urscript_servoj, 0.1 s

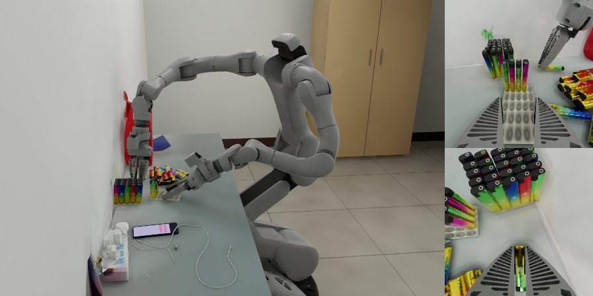R joints 16 -41 -98 -80 67 -61 21, 467 -158 26, 19 21 -96, 77 -64 1, 18. L joints 74 31 29 -127 -33 46 14, 383 -11 20, 72 -45 -52, -53 -85 0, 65. Base. Camera 909 1592 826, -41 -85 -34, -90 44 0
servoj([0.2756, -0.7073, -1.7123, -1.3939, 1.1708, -1.0577, 0.3752]) # right
rq_move(217) # right
servoj([1.2963, 0.5483, 0.5032, -2.2198, -0.5773, 0.8045, 0.2366]) # left
rq_move(117) # left
set_base([0.000, 0.000, 0.0000])

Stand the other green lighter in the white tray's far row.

servoj([0.2411, -0.6003, -1.6462, -1.3041, 1.2554, -1.1178, 0.2587]) # right
rq_move(227) # right
servoj([1.2958, 0.5475, 0.5047, -2.2172, -0.5778, 0.8079, 0.2373]) # left
rq_move(125) # left
set_base([0.000, 0.000, 0.0001])
